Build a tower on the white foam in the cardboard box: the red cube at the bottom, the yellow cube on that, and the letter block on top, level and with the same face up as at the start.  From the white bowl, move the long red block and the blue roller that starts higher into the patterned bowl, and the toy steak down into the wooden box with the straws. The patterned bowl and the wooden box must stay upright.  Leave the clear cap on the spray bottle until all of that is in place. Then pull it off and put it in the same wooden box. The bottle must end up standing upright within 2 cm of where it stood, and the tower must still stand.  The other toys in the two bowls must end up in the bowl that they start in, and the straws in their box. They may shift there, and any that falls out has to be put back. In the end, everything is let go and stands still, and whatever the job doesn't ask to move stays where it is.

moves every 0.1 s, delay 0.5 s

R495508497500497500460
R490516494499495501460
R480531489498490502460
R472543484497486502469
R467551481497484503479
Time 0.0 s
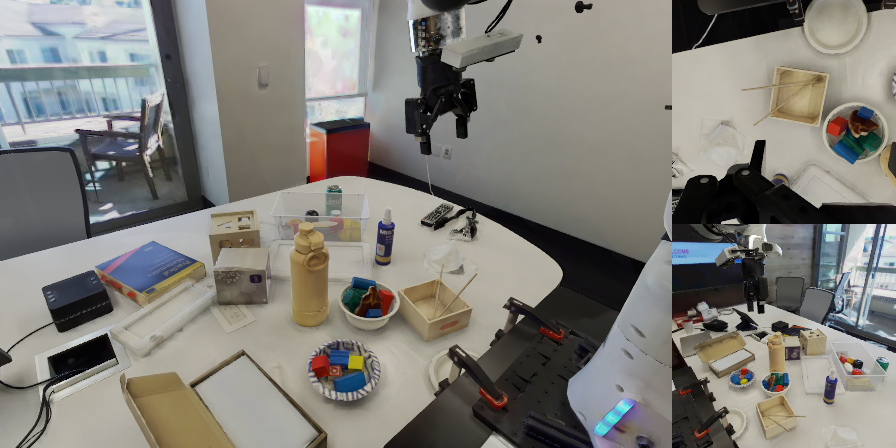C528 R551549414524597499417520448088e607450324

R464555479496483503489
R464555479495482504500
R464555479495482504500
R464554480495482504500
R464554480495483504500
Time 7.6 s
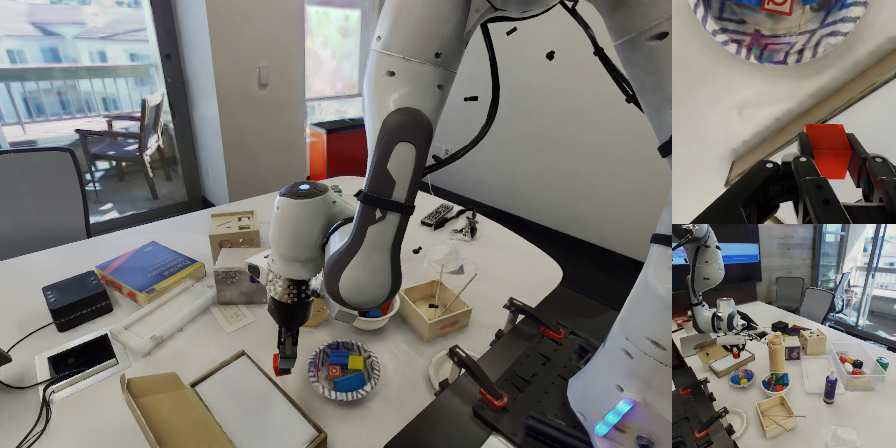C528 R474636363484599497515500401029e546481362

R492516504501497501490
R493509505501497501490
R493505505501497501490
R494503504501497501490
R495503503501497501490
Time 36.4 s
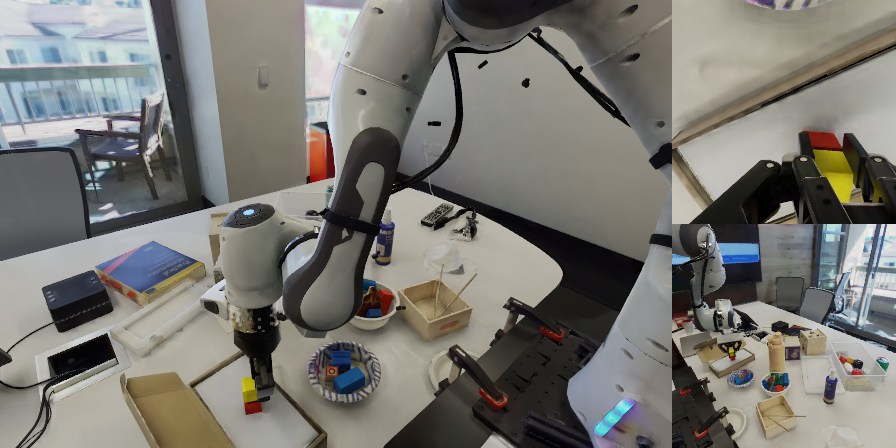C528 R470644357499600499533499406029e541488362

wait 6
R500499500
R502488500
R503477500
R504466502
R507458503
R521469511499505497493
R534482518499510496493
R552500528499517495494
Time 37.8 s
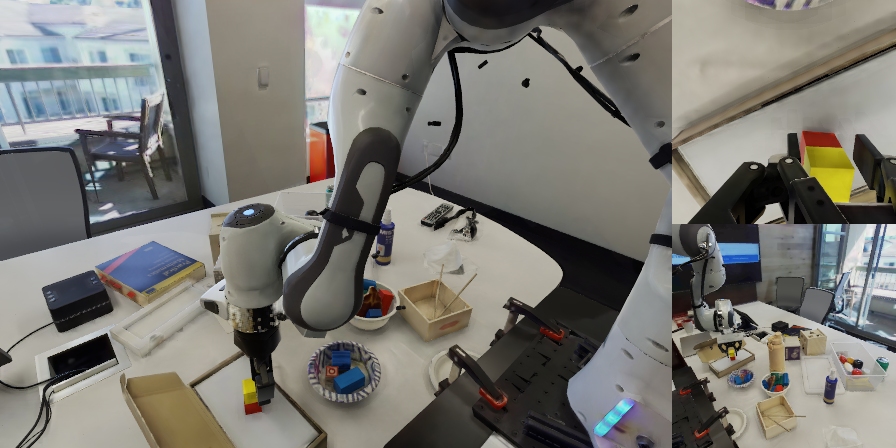C528 R469643357499600499533500406045e542487362

R564512536499522495500
R565517539499523496500
R562517537499523496500
R548517528499518497500
R535518518499515498500
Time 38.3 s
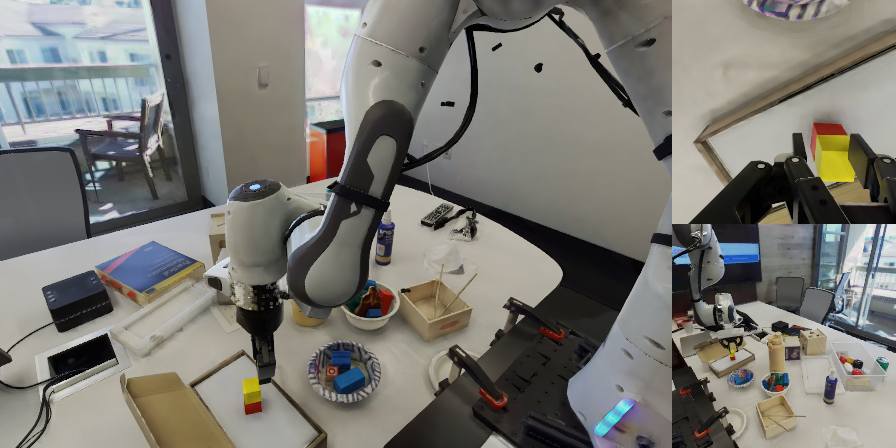C528 R473636363499600500526501404038e546482364

R521520507499509499500
R512523501499506500500
R505518497499503500500
R502511497
R499505498
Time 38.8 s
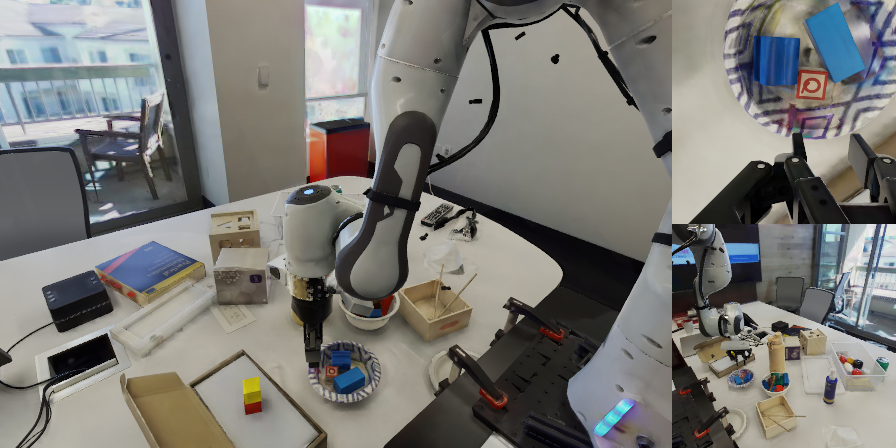C528 R494644378504600501502501400038e549483368

R497501500
R497500501
R497501500
hold
hold
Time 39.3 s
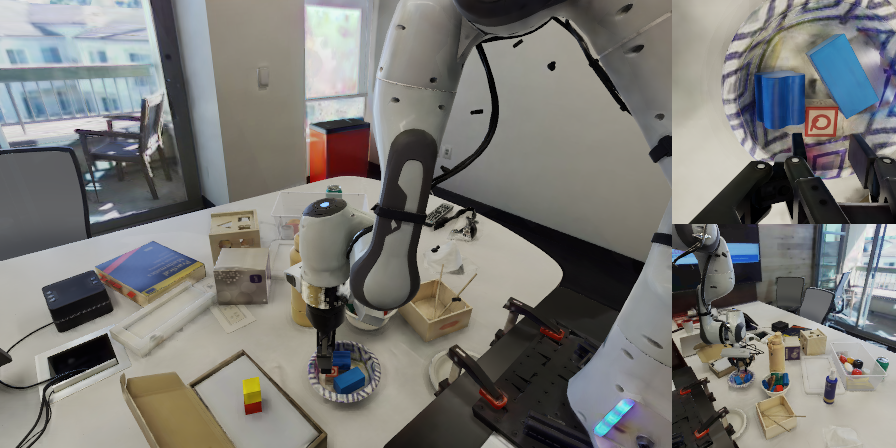C528 R498650378503600499497499400038e547486369

hold
hold
hold
hold
hold
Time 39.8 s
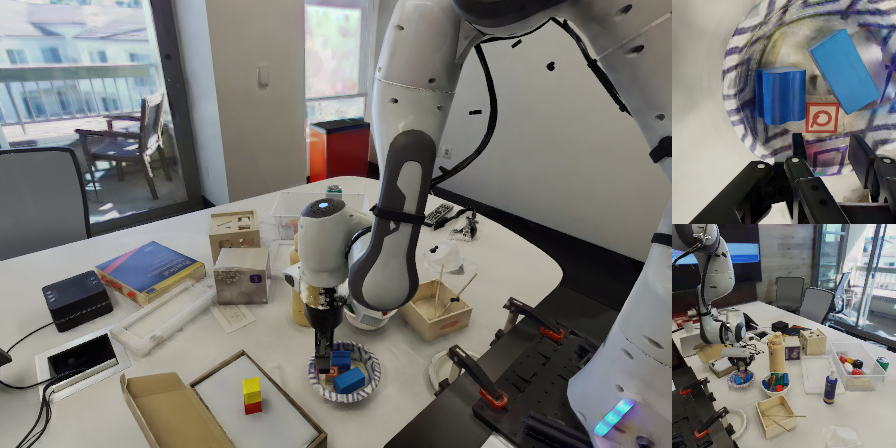C528 R497650378503600500497500400038e547486369

hold
R500506501500499501500
R500512501500499503500
R500517501
R499520500
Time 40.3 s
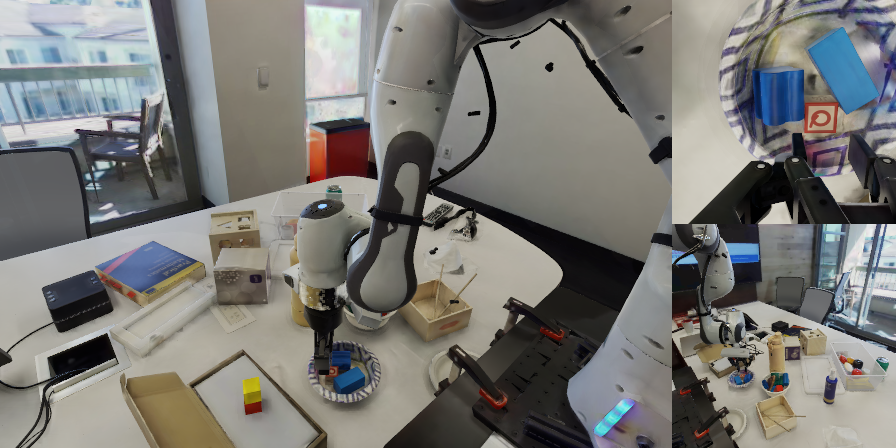C528 R497650378503600500496500400038e546487369

R498520499
R497520499
R498514499
R498508499
R498503499
R498500500
R498499500
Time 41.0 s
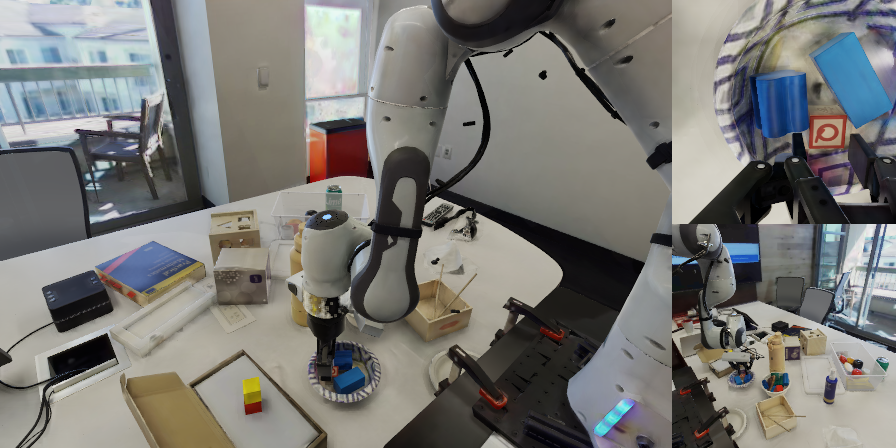C528 R498657378502600500496500400038e543491369

R498499499
hold
hold
hold
hold
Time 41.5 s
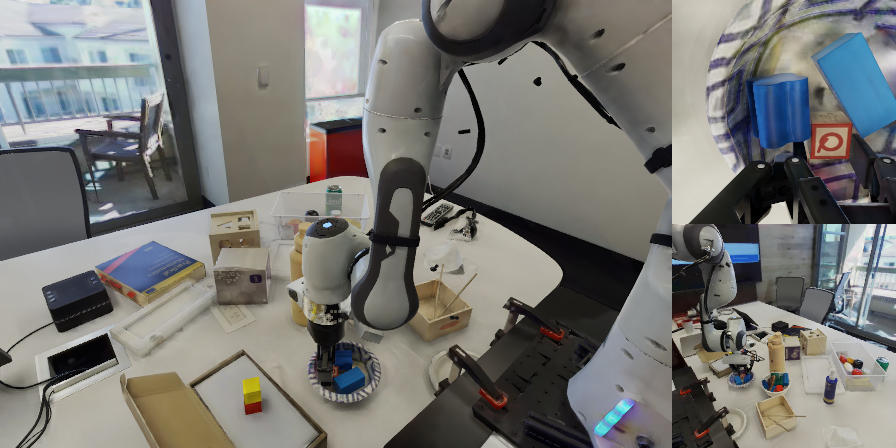C528 R498659378502600500496500400038e542493369

hold
hold
hold
hold
hold
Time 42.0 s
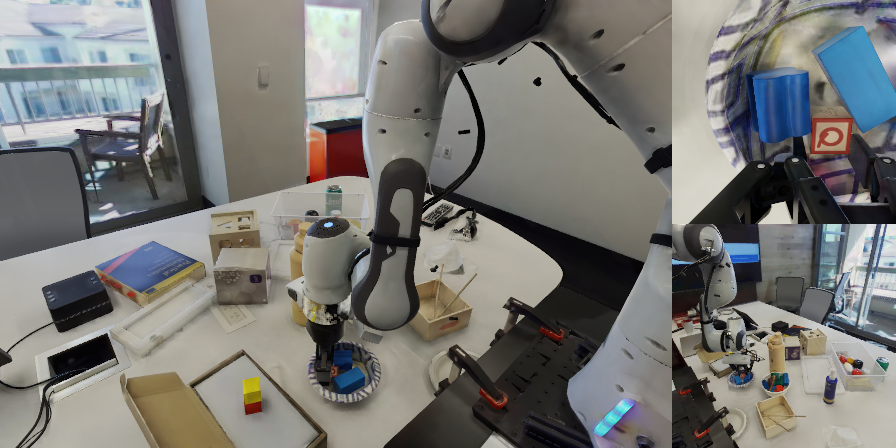C528 R497659378501600500497500400038e542493369

hold
hold
hold
R500499501500500500462
R500499501500500500462
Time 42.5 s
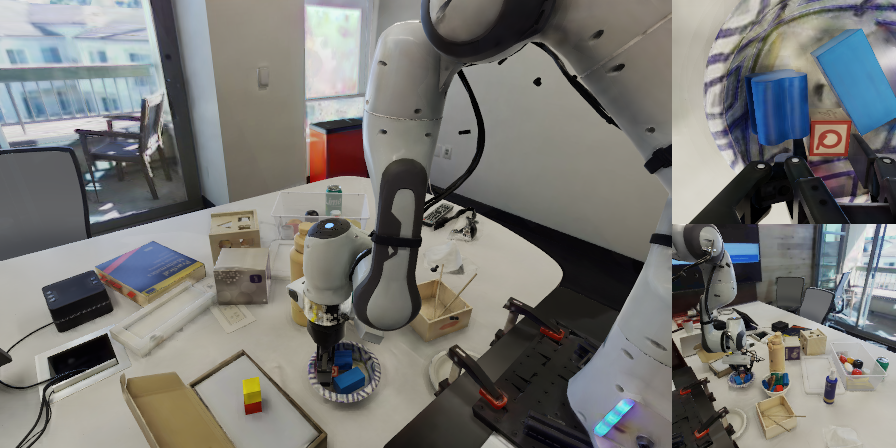C528 R498659378501600500497500400038e542493369

R500499501500500500465
R500499501500500500474
R500499501500500500474
R500499500500500500474
hold
hold
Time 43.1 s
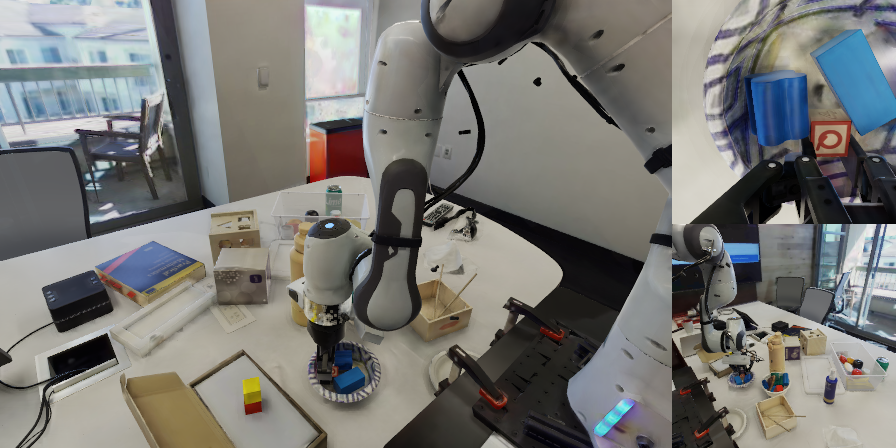C528 R498659378501600500497500400027e542493369

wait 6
R501491499
R501483498
R498470497
R495459496
R486450491500499498490
R478444487499497498490
R464446475499493498490
R453452464499489499490
R445458457499486499490
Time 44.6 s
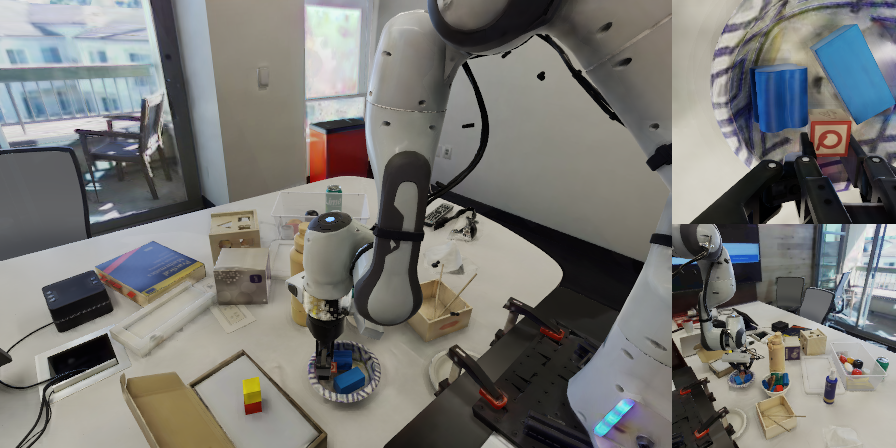C528 R496653378499600500497500400027e544489368

R439463455498485499490
R443469459498486498490
R447474464498487498490
R459487472498490498490
R468499478498491498490
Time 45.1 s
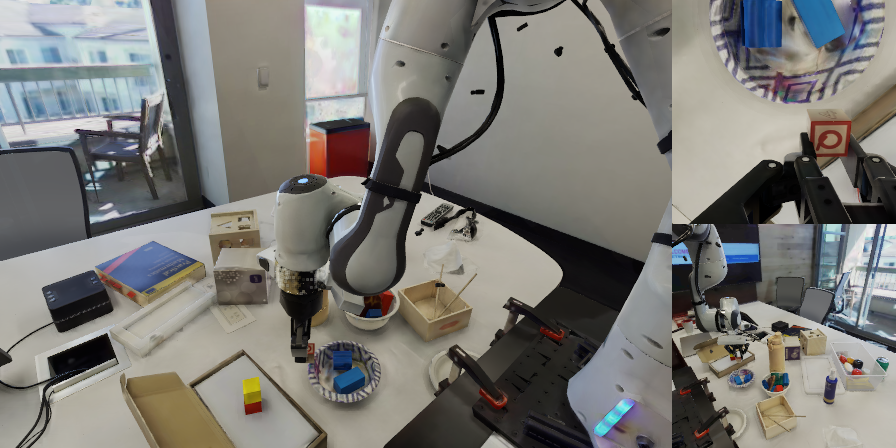C528 R481634369498600501506502400027e550478364

R479514485497494498490
R486525489497496497490
R491524493497498497490
R492519496497498498490
R492512497498498498490
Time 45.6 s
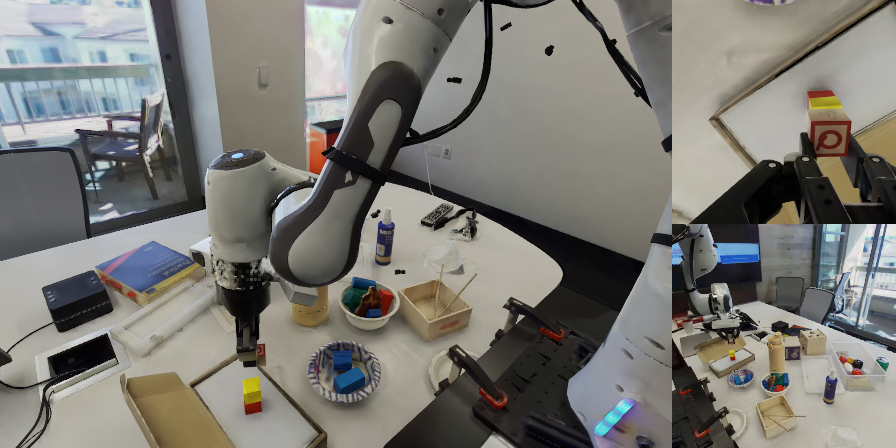C528 R464623357496600502520503402027e549477359

R492508498
R492506498
R493506497
R495506497
R497505497
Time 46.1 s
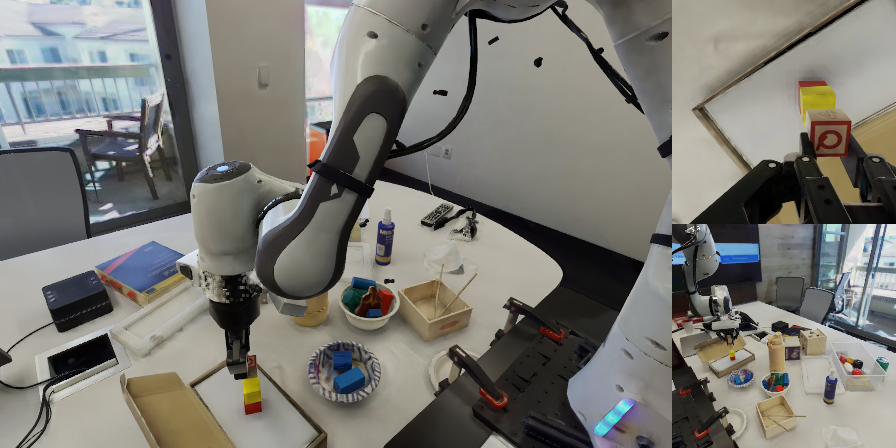C528 R462627355498600501521501402027e546480359

R498503498
R500500500
hold
R501498501
R501498501
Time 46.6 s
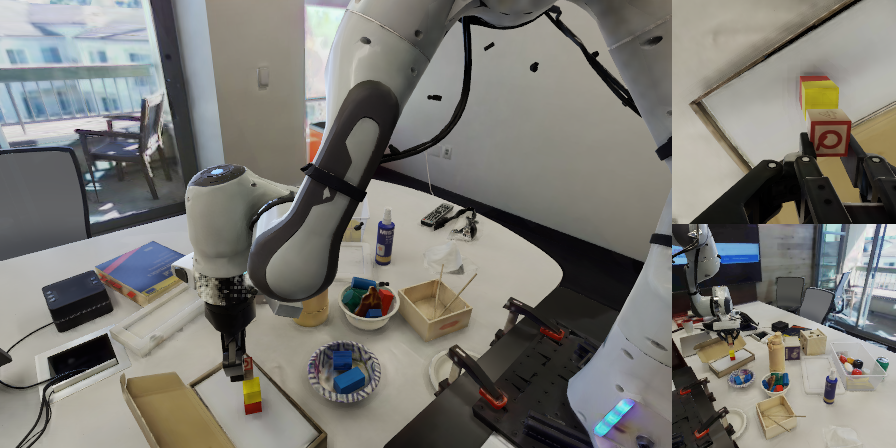C528 R460629354498600500523500403027e545482359

R502498500
R502498500
R502498500
R502498500
R502498500
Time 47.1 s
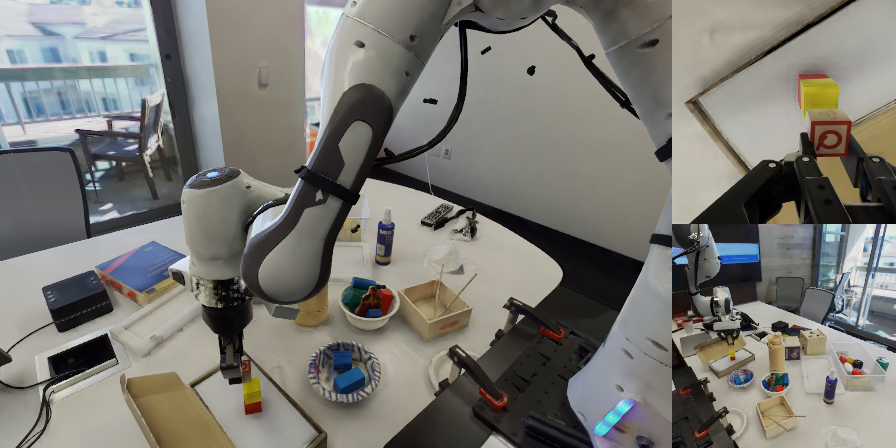C528 R460629354499600499523500403027e544483359

R502498500
R504502500500498500490
R506507501500495500490
R507510501500496500490
R506512501500497501490
R503514500
R500515499
R499513498
R498511498500498502490
R497508498501498503490
R496507499501498503490
R496506499501498503490
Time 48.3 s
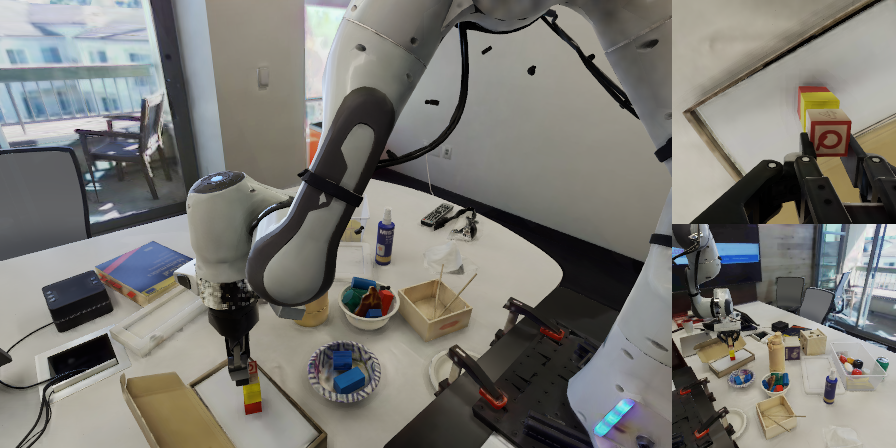C528 R463632355501600499526499403027e544483360

R497506499501498503490
R497506499501499503490
R498506499
R498504499
R498502499
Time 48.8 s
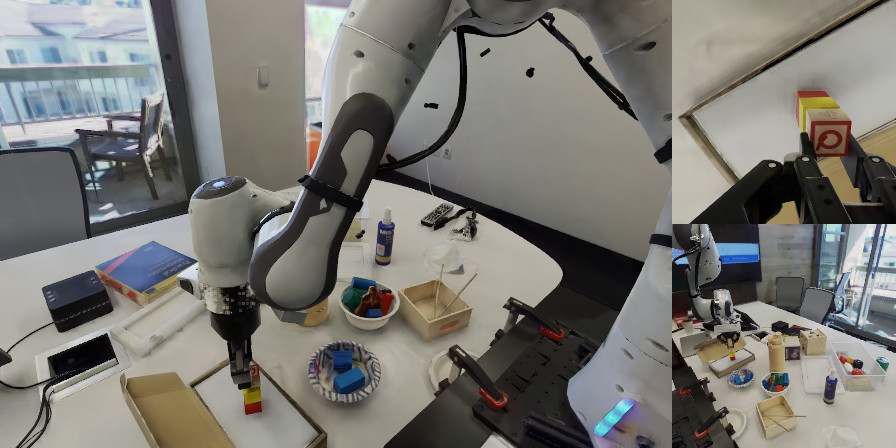C528 R463633355501600499526499403027e543484360

hold
hold
hold
hold
hold
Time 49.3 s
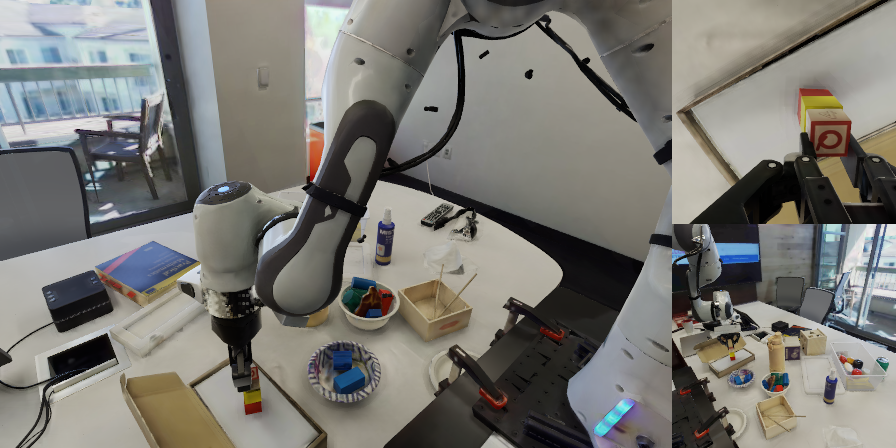C528 R463634354498600500528500404027e543484360

hold
R499499501500499500514
R499499501500499500514
R500499501500500500514
R500500501500500499507
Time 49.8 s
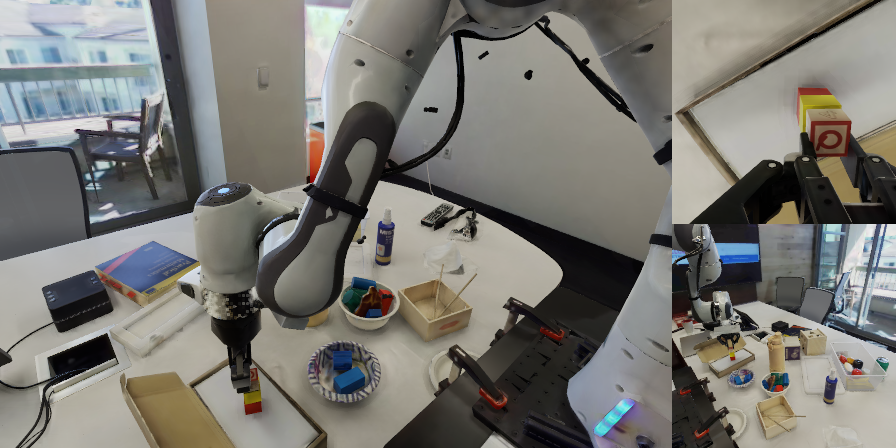C528 R462634354498600500527500404027e542485360

hold
hold
hold
hold
hold
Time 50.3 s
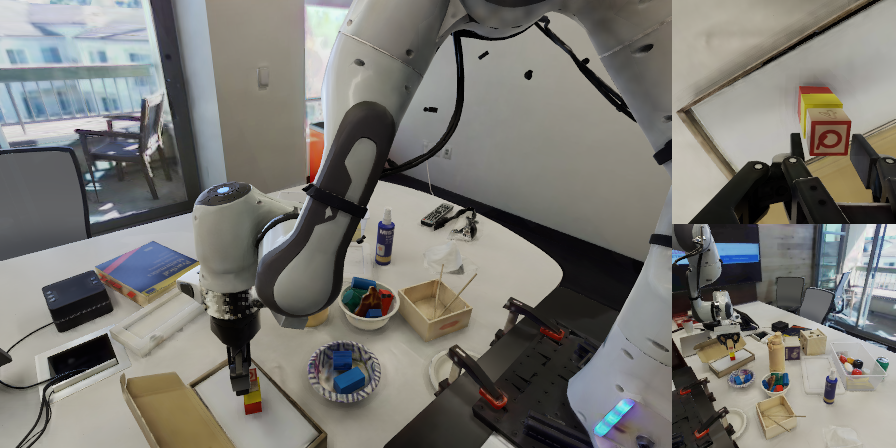C528 R462634354498600500527500404040e542485360

hold
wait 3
R501489498
R503477498
R505463502
R507451507
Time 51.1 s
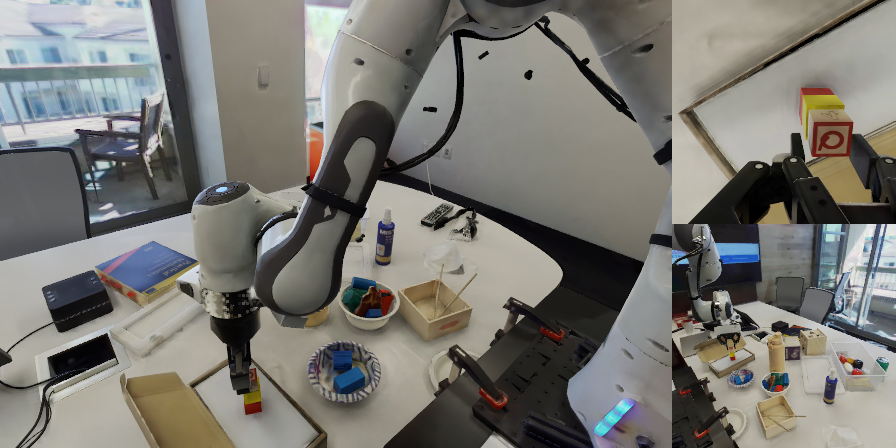C528 R462634355499600500527501404040e543484360

R520451523498501500508
R534456537498502500508
R547461552497503500506
R555464560497503500500
R558464563497503501500
R558462562497503501500
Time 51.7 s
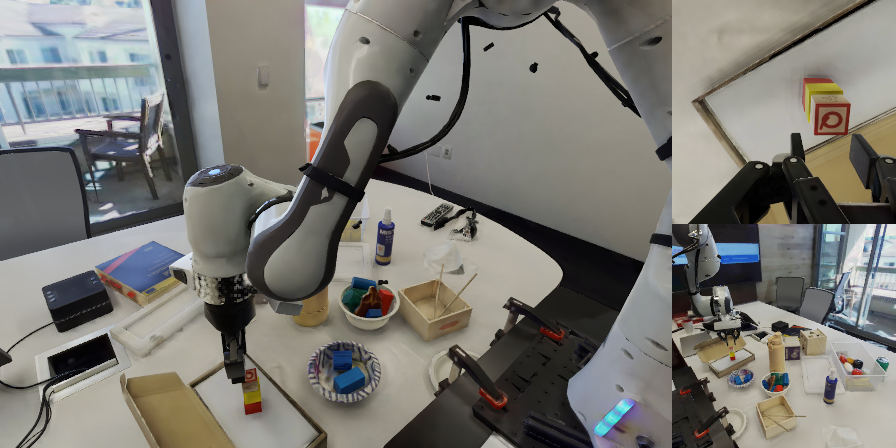C528 R461625357499600501526501403041e548480360

R557462560498503501500
R556461558498503500500
R555462557498503500500
R554462557498503500500
R553463558498503501500
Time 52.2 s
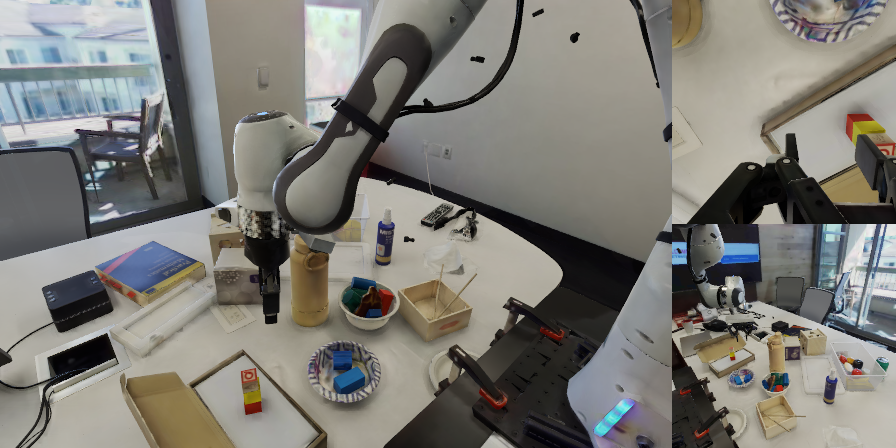C528 R475613382498600498521499402048e562470365

R552464558498503501500
R550465558498503501500
R547466558498504501500
R541476554498504502500
R536486549497503502500
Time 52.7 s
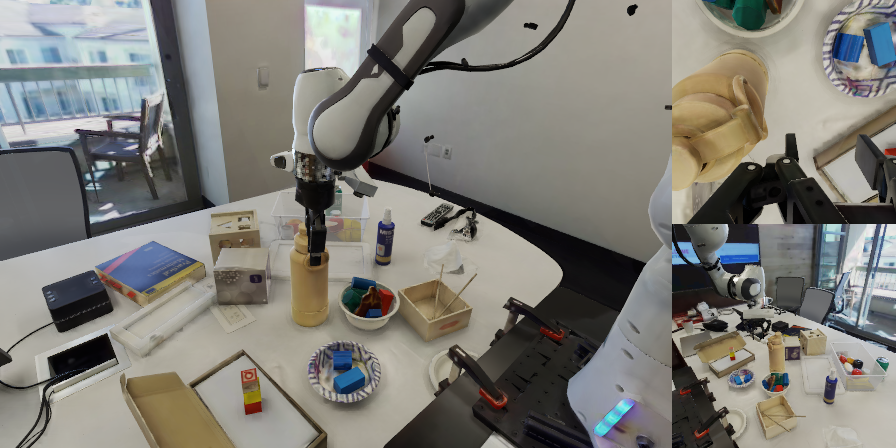C528 R494600409498600496515497401048e576463365

R527509536498502502500
R518528526
R508548513
R501561508
R498567506
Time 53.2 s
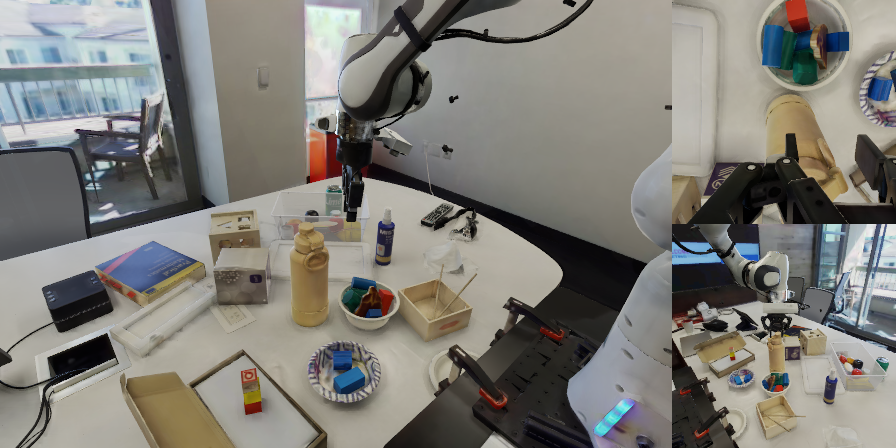C528 R513589434498600496509496400048e584461367

R497569505
R496568505
R495567506
R495562507
R495559507
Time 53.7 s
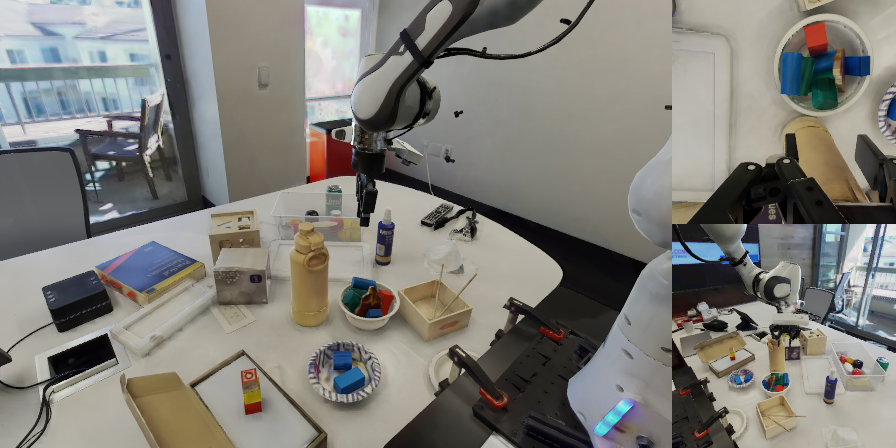C528 R517604437497600492508493401048e584466374

R495545507
R495534508
R495519508
R495508508503501501500
R496502507503501500500
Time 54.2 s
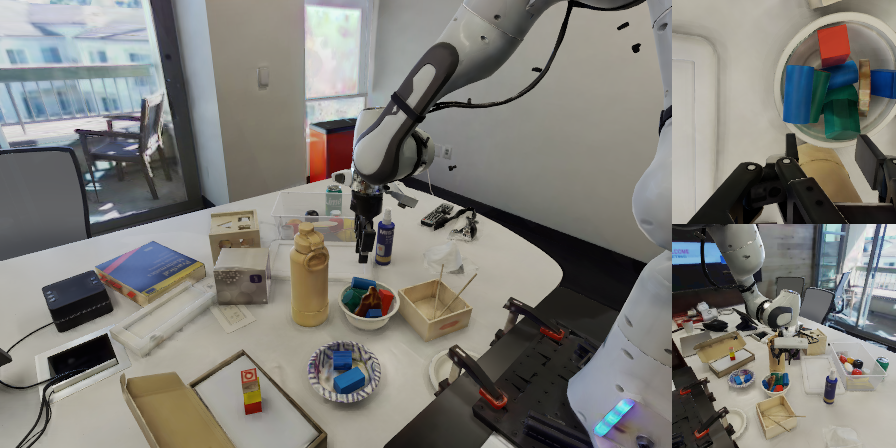C528 R517628436497600492510492401048e579477386

R497500506503501500500
R499500505
R500501504
R500501503
R500501502
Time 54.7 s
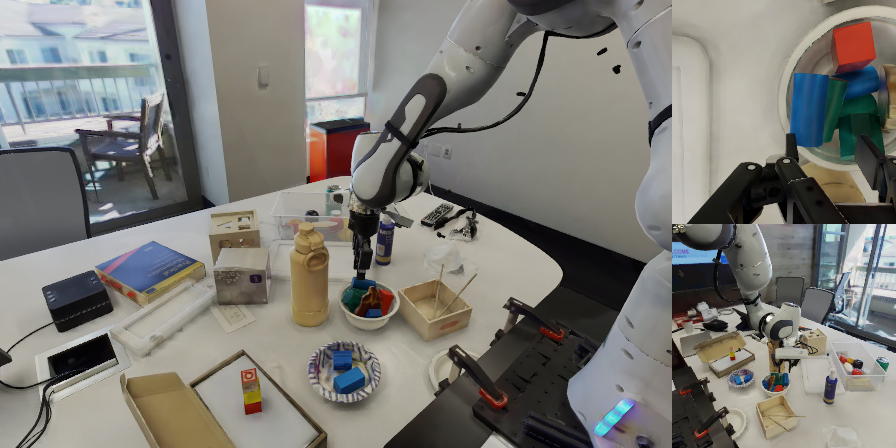C528 R516636437497600491510492401048e576484391

hold
hold
hold
hold
hold
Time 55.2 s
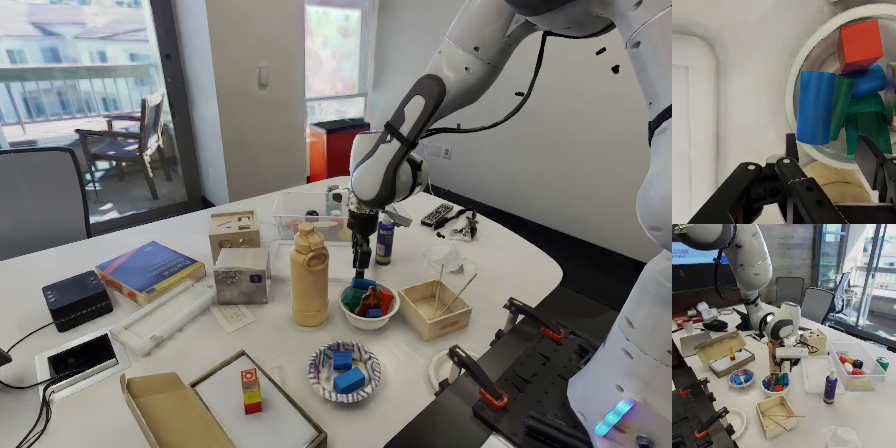C528 R516636438497600493509494401048e575484391

hold
R500506500502504502500
R499513501504508503500
R500518500503507502500
R500520498502504501500
R499519498
R498518499
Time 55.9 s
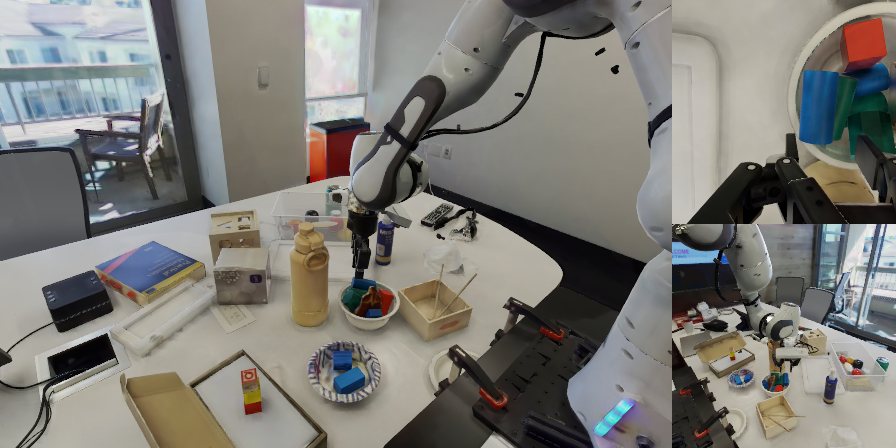C528 R516636438496600494508495400048e574485391

R499512500
R499507502
R499503503
R498501504
R498500504
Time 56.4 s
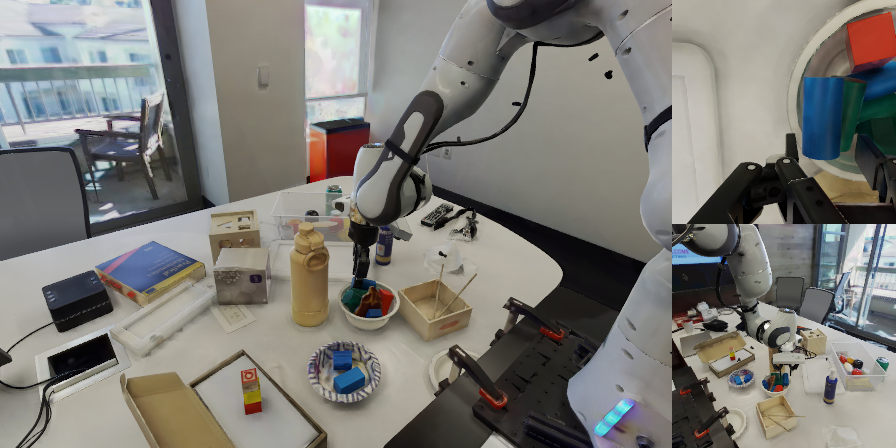C528 R516643437494600498502498400048e572488392

R498500504
R498500504
R498501503
R499501502
hold
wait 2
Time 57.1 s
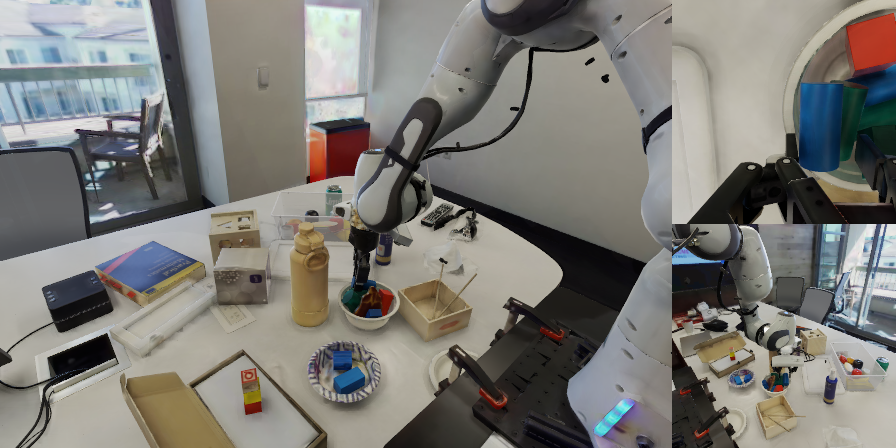C528 R516645437494600498502498400048e572489393

hold
hold
R501499499499500500460
R501499499499500500460
R501499499499500500460
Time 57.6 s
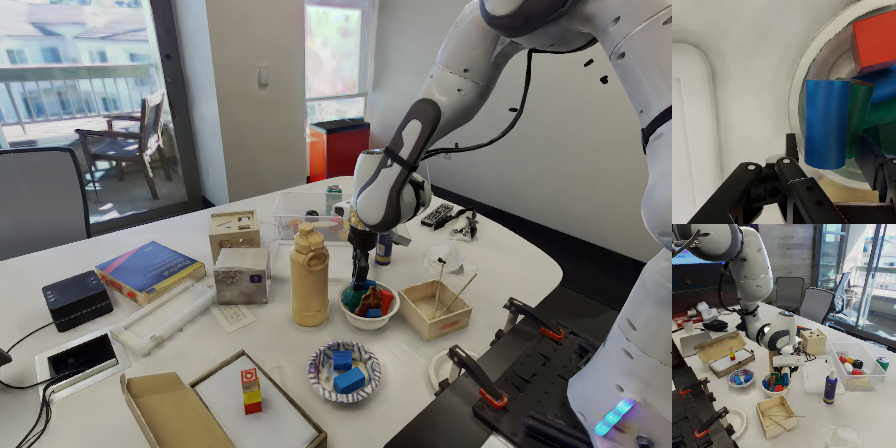C528 R516645438493600498502498400048e571490393

R501499499499500500466
R501499499499500500471
R500499499499500500471
R500499500499500500471
hold
hold
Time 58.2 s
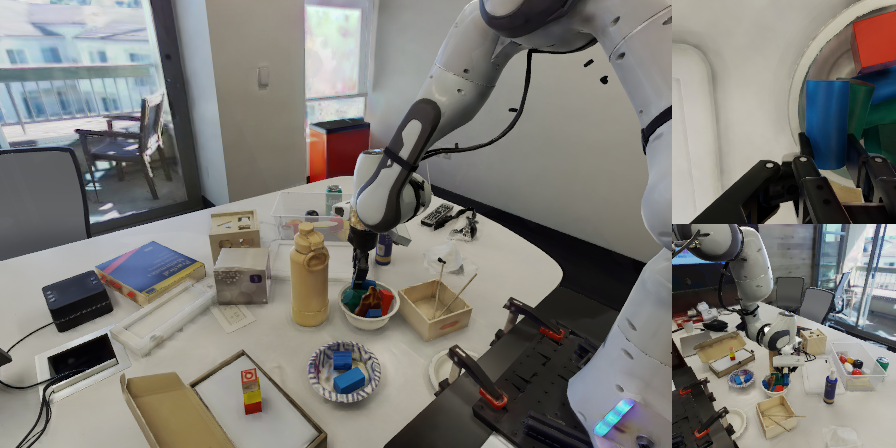C528 R516645438494600498502498400029e571490393

hold
hold
hold
hold
hold
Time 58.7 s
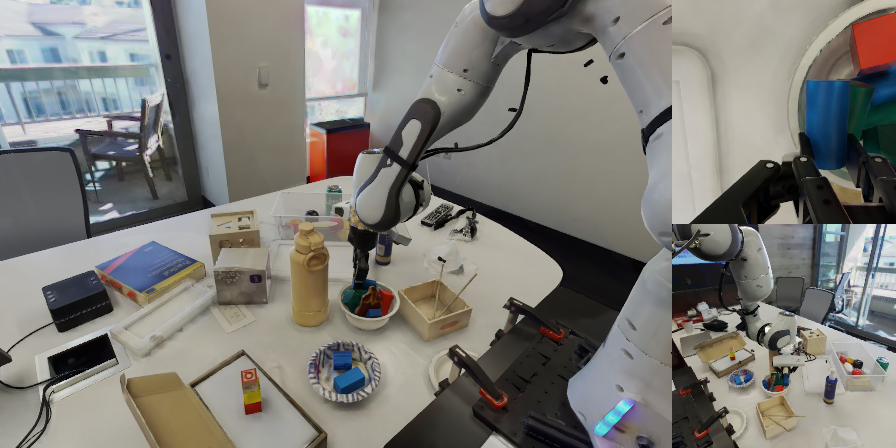C528 R516645438494600497502498400029e572490393

hold
R501492498
R502483497
R502466498
R504449498
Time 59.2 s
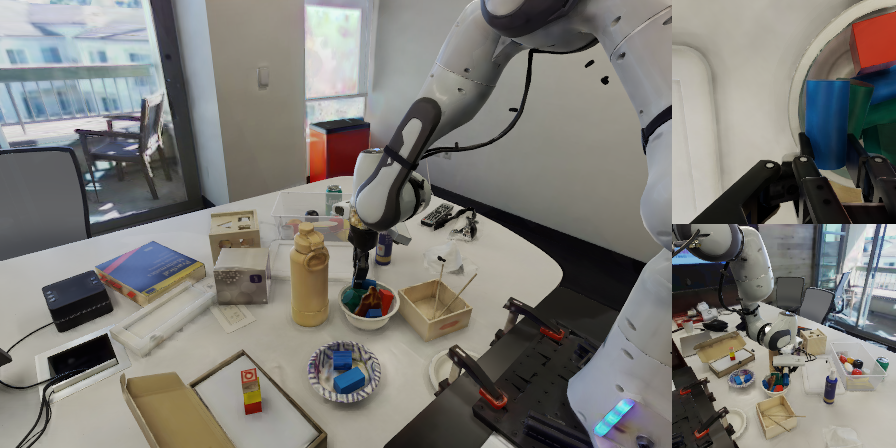C528 R516645438494600497502497400029e573488393

R505438494
R507433490
R506447475500496499490
R505464462500492499490
R503487440500487499490
R502503423500483499490
R501512414501480499490
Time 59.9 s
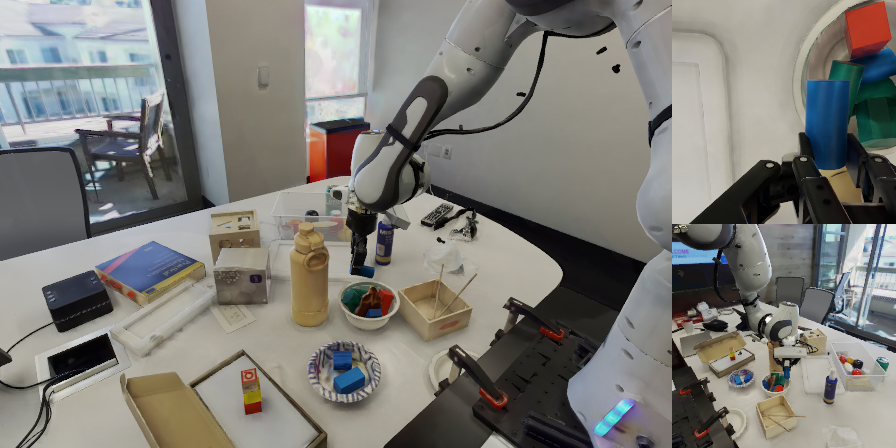C528 R514628439493600497502497400029e576481388

R499515411502478500490
R498514411503477500490
R498513413503477501490
R499512424504480501490
R501512435504483501490
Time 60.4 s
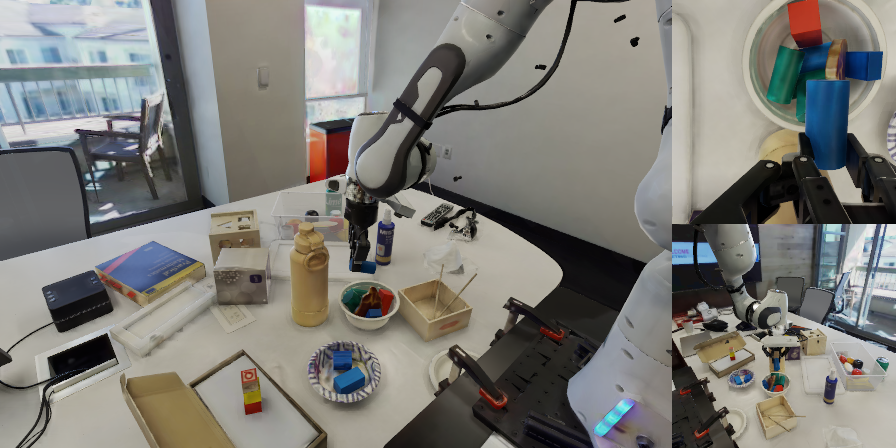C528 R513625420496600494517495402029e576473381

R502517454504488501490
R502522469503493501490
R502526484503497501490
R501529492
R500522497
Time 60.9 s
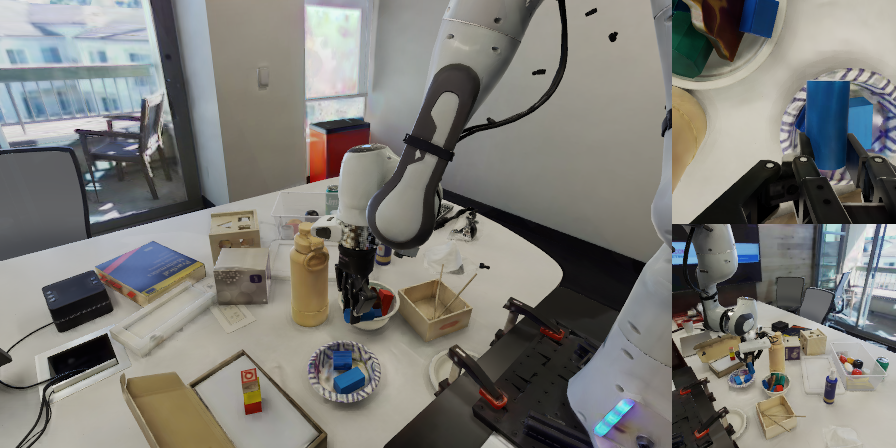C528 R510633387498600493546495411029e568472375

R498514500
R496507502501501503490
R496503503502501503490
R496502502502501502490
R497502501
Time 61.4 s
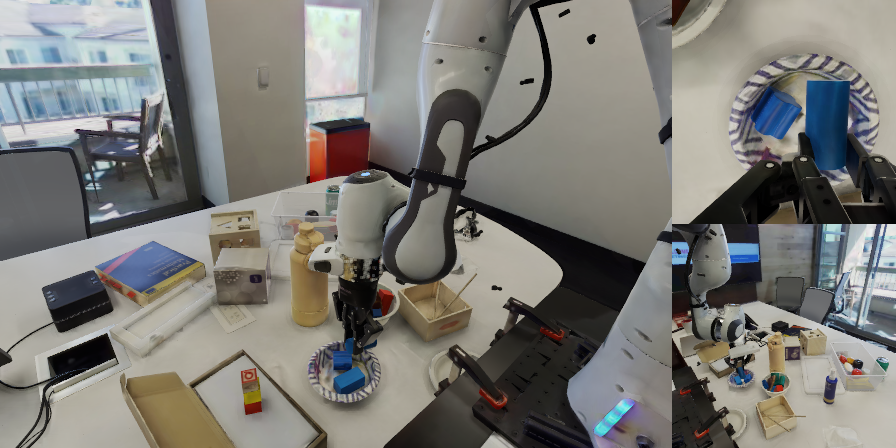C528 R511640379500600495552496415029e560475372

R498502500
R498502499
hold
hold
hold
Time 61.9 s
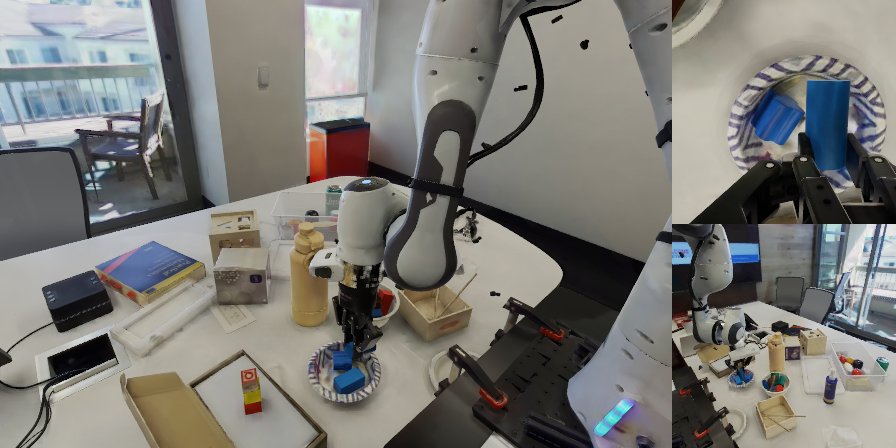C528 R511642379499600496552497414029e558477372

hold
hold
hold
hold
R500506500
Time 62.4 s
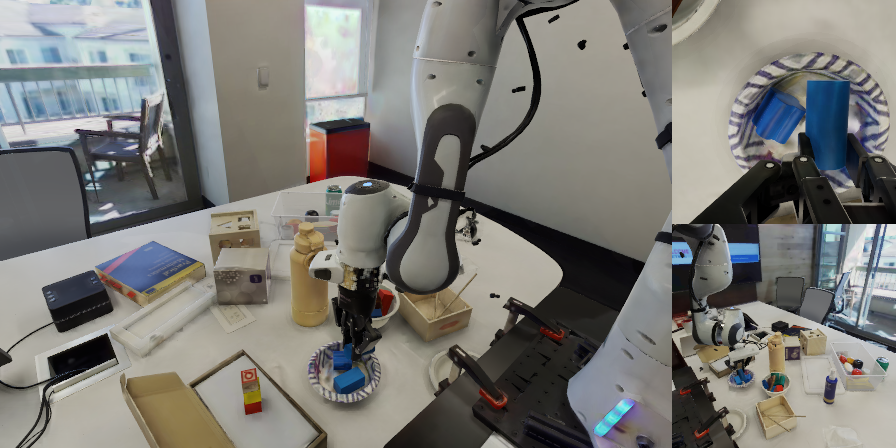C528 R510642379498600496551498414029e556478371

R499513499
R499517499
R498519499
R498518499
R499517500
R500512500
R500507499
R500503499
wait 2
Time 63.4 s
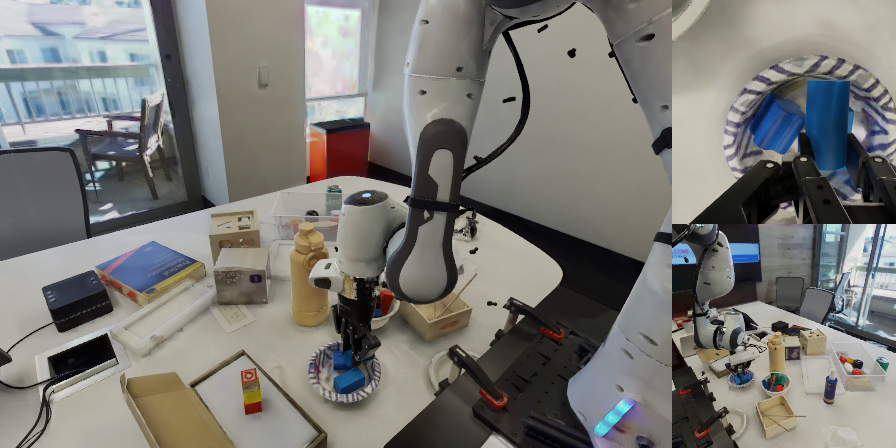C528 R510648379498600496551498414029e553482372

hold
hold
R500499500500500501514
R500499500500500501514
R500500500500500500514
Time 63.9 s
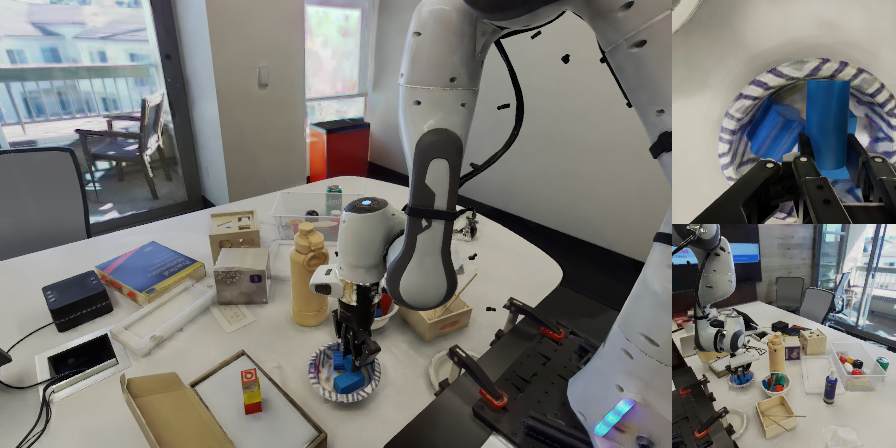C528 R511650379498600496551498414029e551484372

R501500499499500500507
hold
hold
hold
hold
hold
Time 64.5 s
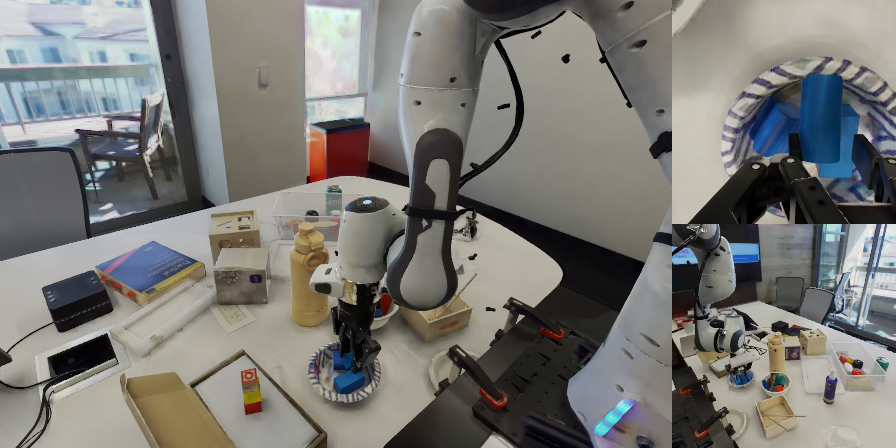C528 R510650379498600496551498414043e551484372

hold
hold
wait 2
R503488500
R504476500
R507466508500500499500
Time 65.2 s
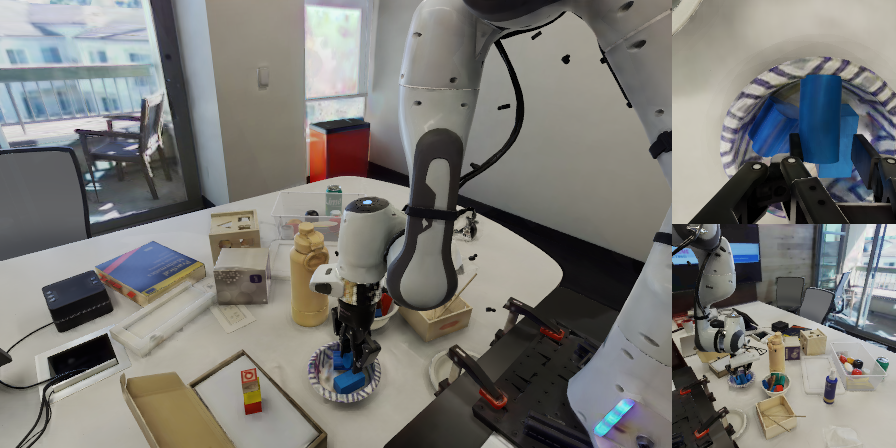C528 R510650379497600496551498414042e552484373

R509459517500501500500
R518459537498503500500
R527462553496505501500
R536465567493507502500
R540467573491508503500
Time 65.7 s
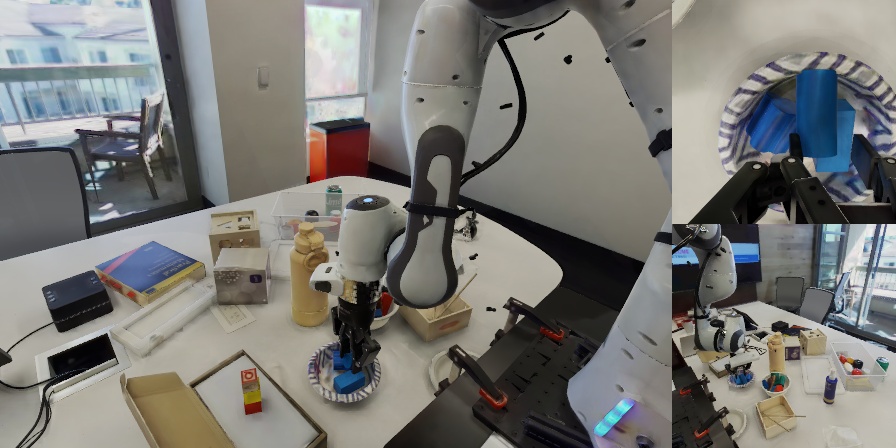C528 R510647378497600494550497414042e557482375

R538468574490509503500
R534469574490509504500
R527472568490508504500
R522476562490508504500
R513492548490506504500
